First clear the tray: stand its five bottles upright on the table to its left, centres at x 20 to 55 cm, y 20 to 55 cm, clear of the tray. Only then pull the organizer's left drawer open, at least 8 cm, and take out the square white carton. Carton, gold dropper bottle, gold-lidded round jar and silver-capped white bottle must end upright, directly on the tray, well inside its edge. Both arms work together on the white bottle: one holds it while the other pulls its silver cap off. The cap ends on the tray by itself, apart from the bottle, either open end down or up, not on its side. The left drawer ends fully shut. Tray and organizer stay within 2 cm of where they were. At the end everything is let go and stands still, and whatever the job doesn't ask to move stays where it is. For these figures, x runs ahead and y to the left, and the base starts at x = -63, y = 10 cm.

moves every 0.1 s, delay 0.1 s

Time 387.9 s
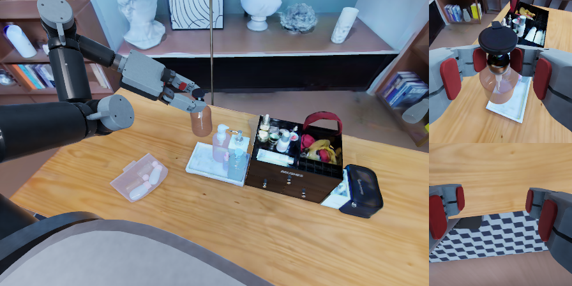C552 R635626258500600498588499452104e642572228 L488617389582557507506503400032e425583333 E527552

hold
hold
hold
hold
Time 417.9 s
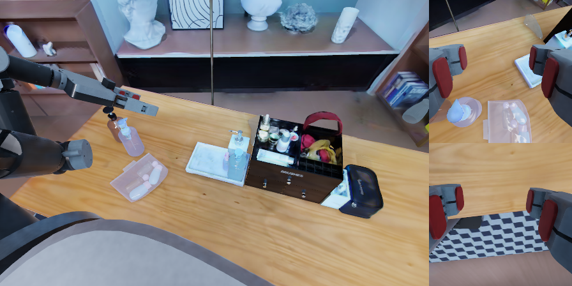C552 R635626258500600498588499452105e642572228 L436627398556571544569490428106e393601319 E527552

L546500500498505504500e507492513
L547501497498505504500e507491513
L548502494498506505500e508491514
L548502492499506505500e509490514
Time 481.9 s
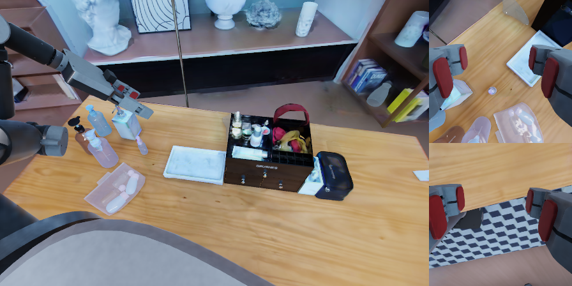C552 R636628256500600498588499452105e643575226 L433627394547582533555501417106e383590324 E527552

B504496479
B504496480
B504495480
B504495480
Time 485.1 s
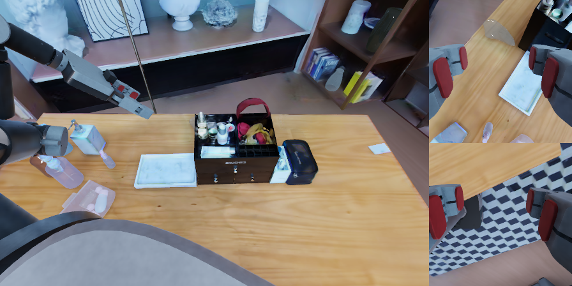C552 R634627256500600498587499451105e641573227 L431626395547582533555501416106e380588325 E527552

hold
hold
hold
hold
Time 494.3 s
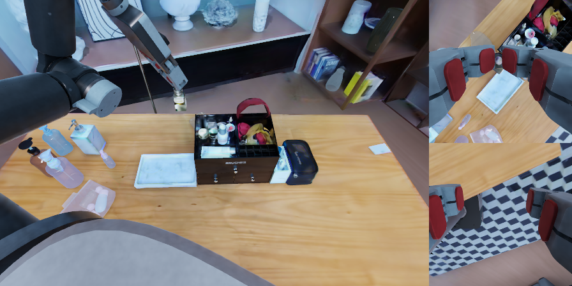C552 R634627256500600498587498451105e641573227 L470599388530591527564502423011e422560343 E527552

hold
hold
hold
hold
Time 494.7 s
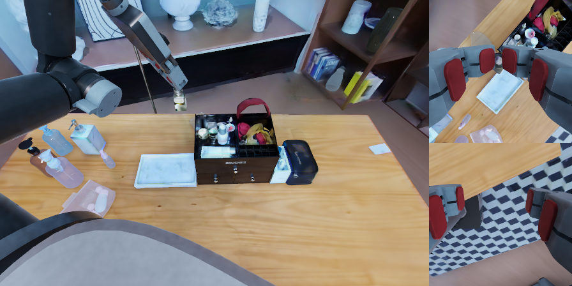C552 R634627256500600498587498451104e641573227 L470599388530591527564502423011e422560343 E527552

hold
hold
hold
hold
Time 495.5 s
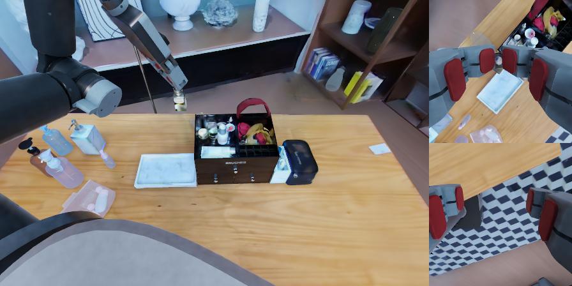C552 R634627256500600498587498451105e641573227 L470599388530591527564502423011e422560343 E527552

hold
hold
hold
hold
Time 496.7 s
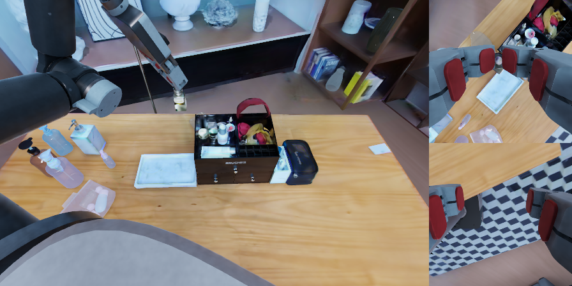C552 R634627256500600498587498451106e641573227 L470599388530591527564502423011e422560343 E527552

hold
hold
hold
hold
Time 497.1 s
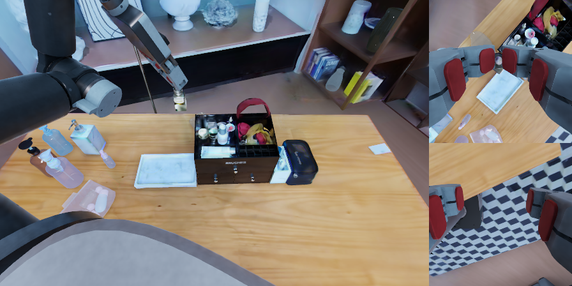C552 R634627256500600498587498451105e641573227 L470599388530591527564502423011e422560343 E527552

hold
hold
hold
L500504500499501500500e499503500
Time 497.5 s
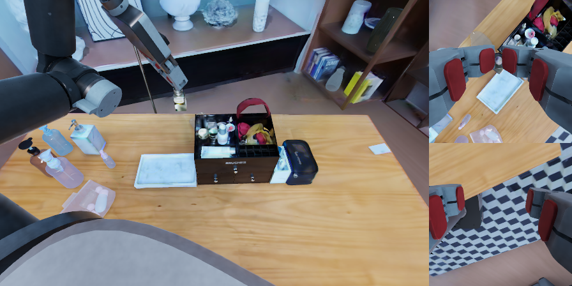C552 R634627256500600498587498451104e641573227 L470599388530591527564502423011e422560343 E527552

L499516498498503499500e495512500
L496532496496506498500e489525498
L493545494495508498500e483534496
L488554491494509497500e478541492
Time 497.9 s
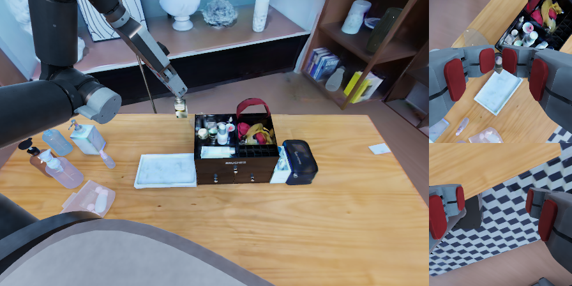C552 R634627256500600498587498451105e641573227 L469609386534592521559497419011e418567342 E527552

L482560489495510496500e473546487
L475563488496510496500e469547481
L468562487498509498500e466544476
L461559486500508499500e464540471
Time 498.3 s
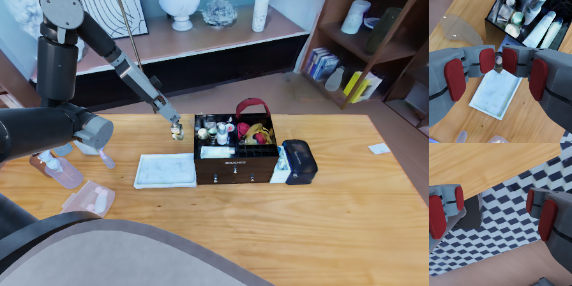C552 R634627256500600498587498451105e641573227 L461634382542590510544489411011e406586335 E527552

L456555485502508500500e463535467
L453549485503507501500e463528466
L453540486504507502500e466520467
L455534487504506504500e470514470
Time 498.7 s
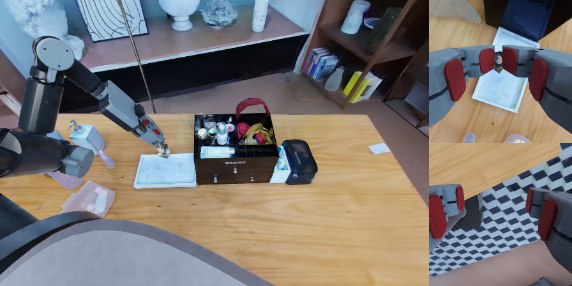C552 R630627257500600498587498451104e637574228 L440656378543590508532493405011e388600324 E527552

L462525490504505504500e476509475
L471517492503505503500e482505481
L483509495502502502500e490502489
L494503498e496502495
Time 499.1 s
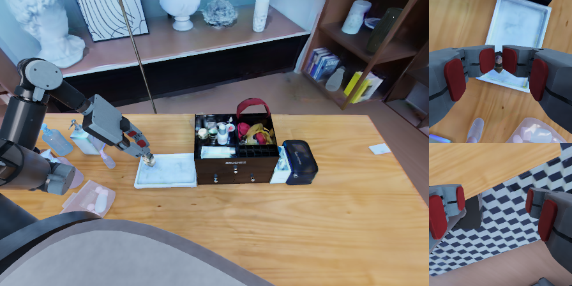C552 R634627256500600498587498451105e641573227 L429665372540591510525500403011e382603313 E527552

hold
hold
hold
hold
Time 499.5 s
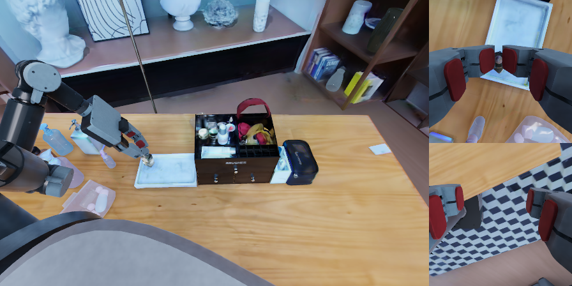C552 R634627256500600498587498451106e641573227 L428665372540591511525501403011e381604312 E527552

hold
hold
hold
hold
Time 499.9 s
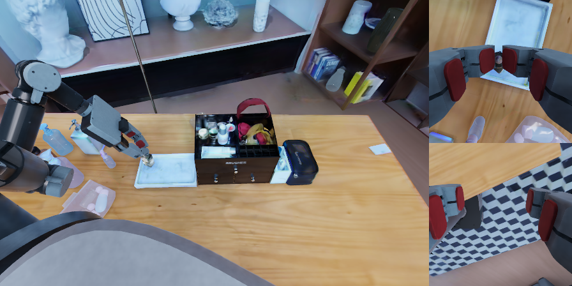C552 R634627256500600498587498451104e641573227 L428665372540591511525501403011e381604312 E527552

hold
hold
hold
hold
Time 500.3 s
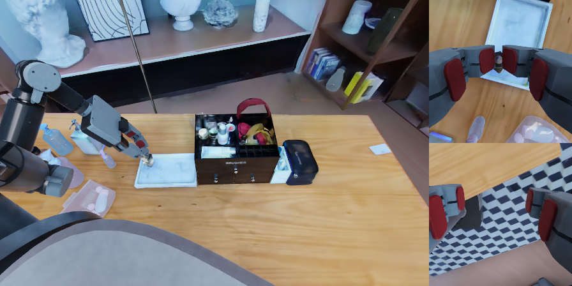C552 R634627256500600498587498451105e641573227 L428665372540591511525501403011e381604312 E527552

hold
hold
hold
hold
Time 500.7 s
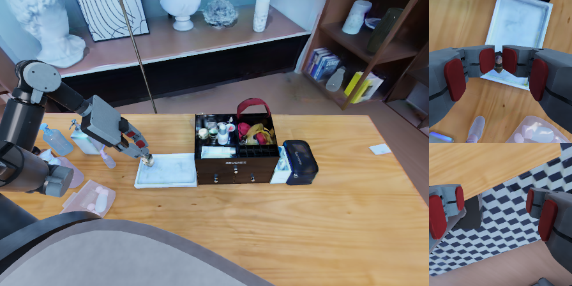C552 R634627256500600498587498451106e641573227 L428665372540591511525501403011e381604312 E527552

L499504501
L499508502
L499510502499501500500
L500510502
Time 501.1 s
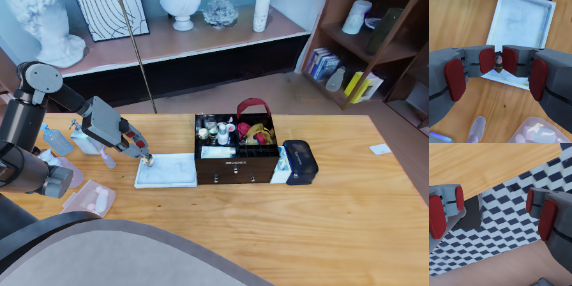C552 R634627256500600498587498451105e641573227 L428667373540591511525500403011e381604311 E527552

L500507502
L500504500
L500503500
L500504500
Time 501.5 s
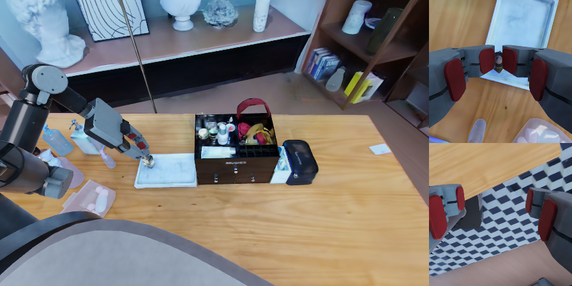C552 R634627256500600498587498451104e641573227 L428670373540591510524500403011e381604311 E527552

L500502499500500500534
L500499500500500500534
L499499500500500500509
L499499500
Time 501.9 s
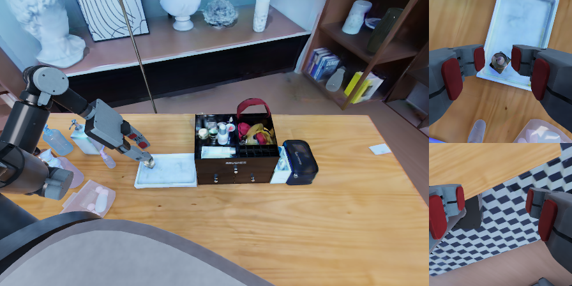C552 R634627256500600498587498451105e641573227 L428671373540591510524500403044e381604311 E527552

L497492499
L495485498
L494483500
L494483500
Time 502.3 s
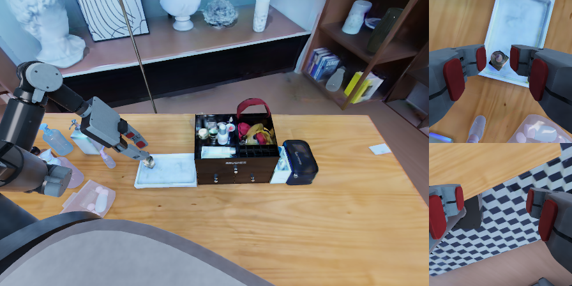C552 R634627256500600498587498451105e641573227 L426667372540591509524500403044e380603312 E527552

L492471499
L489459498
L501455502501502503540
L514454503500505506540
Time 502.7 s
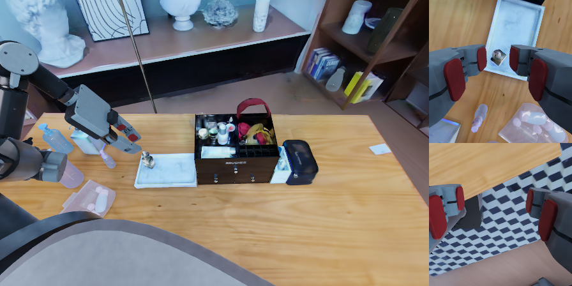C552 R634627256500600498587498451104e641573227 L423653371539592509524500403057e378596318 E527552

L519453504500507507535
L518454504500506507523
L518452505500506506507
L518452504499506506500
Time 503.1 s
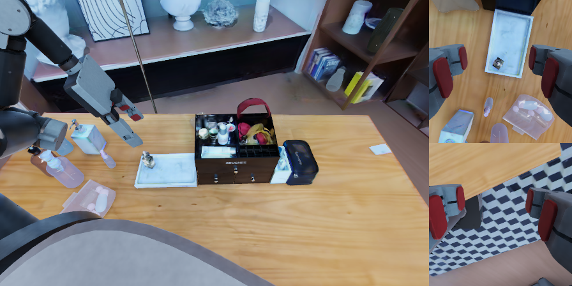C552 R634627256500600498587498451105e641573227 L430633372530595505515500401106e383579332 E527552

L518452504499506507500
L519453504500507507500
L511472503500504503500
L504493501
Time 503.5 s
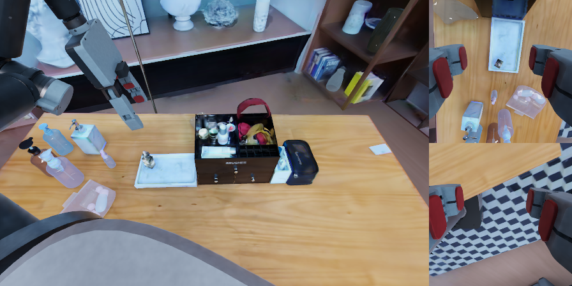C552 R634627256500600498587498451106e641573227 L438614374521598501507500400106e393560341 E527552

hold
hold
hold
hold
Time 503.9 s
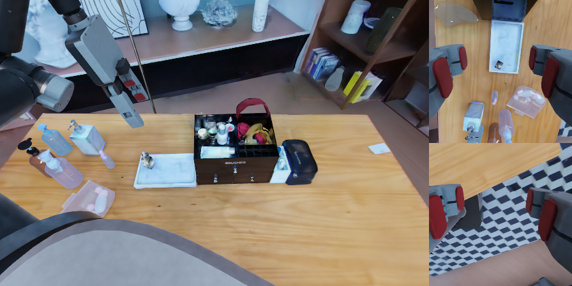C552 R630627257500600498587498451105e637574228 L435614376521598501506499400106e391558344 E527552

hold
hold
hold
hold
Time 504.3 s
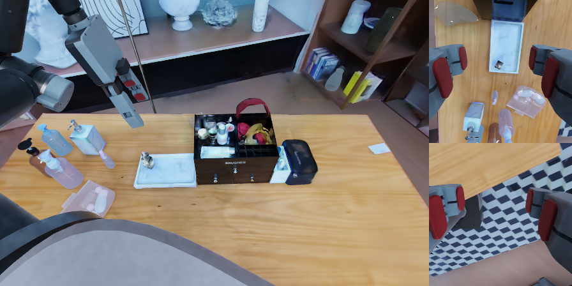C552 R630627257500600498587498451105e637574228 L435614376521598501506499400106e391558344 E527552

hold
hold
hold
hold
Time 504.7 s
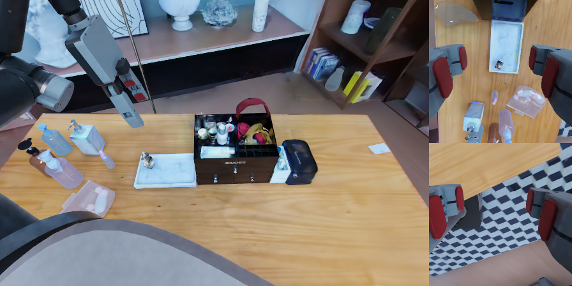C552 R630627257500600498587498451105e637574228 L435614376521598501506499400106e391558344 E527552

hold
hold
hold
hold
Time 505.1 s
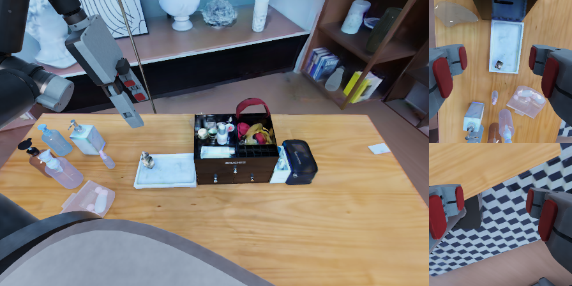C552 R630627257500600498587498451105e637574228 L435614376521598501506499400106e391558344 E527552

hold
hold
hold
hold
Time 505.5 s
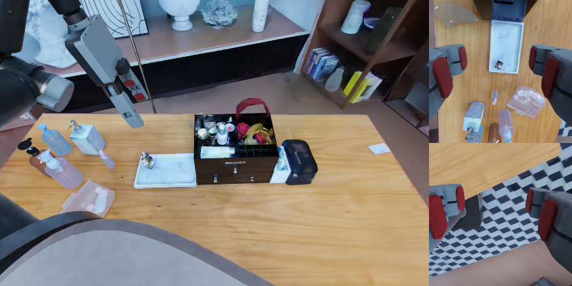C552 R630627257500600498587498451104e637574228 L435614376521598501506499400106e391558344 E527552

hold
hold
hold
hold
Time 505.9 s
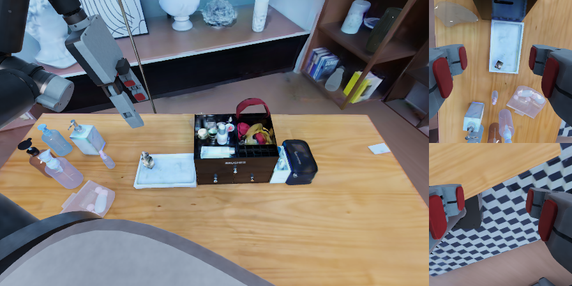C552 R630627257500600498587498451105e637574228 L435614376521598501506499400106e391558344 E527552

hold
hold
hold
hold
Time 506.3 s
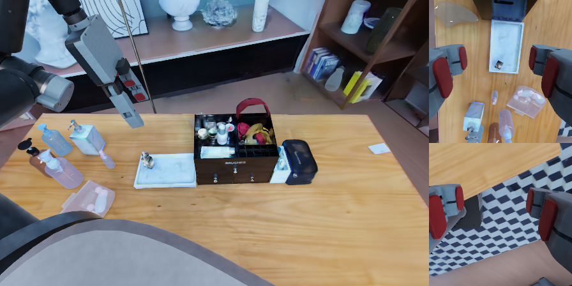C552 R630627257500600498587498451105e637574228 L435614376521598501506499400106e391558344 E527552

hold
hold
hold
hold
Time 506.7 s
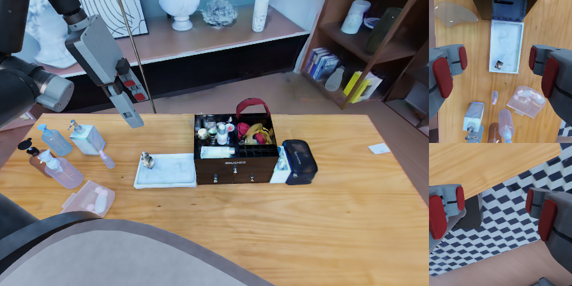C552 R630627257500600498587498451104e637574228 L435614376521598501506499400106e391558344 E527552

hold
hold
hold
hold
